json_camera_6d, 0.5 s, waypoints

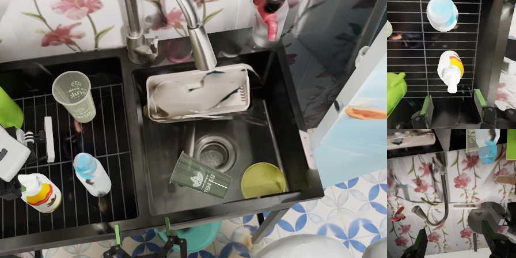R -96 173 874, -16 -92 37, -99 15 -6, 88. L -361 91 952, 0 37 93, 30 89 -36, 68. Camera 1226, 0 -37 -93
{"right": {"position": [-0.096, 0.173, 0.874], "rotation": [-0.003, 0.374, 0.927, -0.987, 0.150, -0.063], "gripper": 0.088}, "left": {"position": [-0.361, 0.091, 0.952], "rotation": [0.955, -0.275, 0.108, 0.295, 0.886, -0.358], "gripper": 0.068}}

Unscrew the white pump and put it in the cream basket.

{"right": {"position": [-0.096, 0.173, 0.873], "rotation": [0.000, 0.373, 0.928, -0.987, 0.151, -0.061], "gripper": 0.088}, "left": {"position": [-0.362, 0.111, 1.005], "rotation": [0.956, -0.274, 0.108, 0.295, 0.886, -0.357], "gripper": 0.068}}
